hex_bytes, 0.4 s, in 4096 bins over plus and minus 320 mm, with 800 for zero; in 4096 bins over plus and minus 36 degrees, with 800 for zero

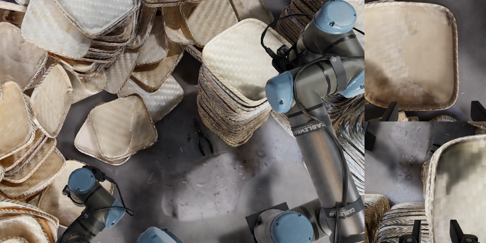R 301 941 414, -7 100 -1, -64 -4 77, 38. L -360 1334 93, -20 97 -13, 90 13 -42, 87. Camera 1541, 0 96 29, 100 0 0

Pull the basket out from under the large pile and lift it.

80080080080080080090D89886C9CE8068007E100F
